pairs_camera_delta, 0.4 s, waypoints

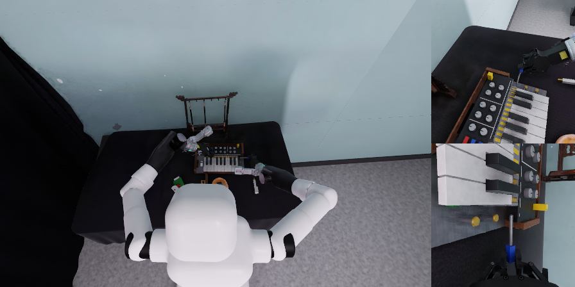R 214 91 1410, -25 -33 91, -1 -94 -35, 12. L -25 47 1331, 68 20 70, 32 78 -54, 29. Camera 1257, -1 -57 -82

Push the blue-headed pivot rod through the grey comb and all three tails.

R: position x=-5 y=+0 z=+2 rotation rx=+0.1 ry=-0.1 rz=+0.1 grip=-12 | L: grip=+1
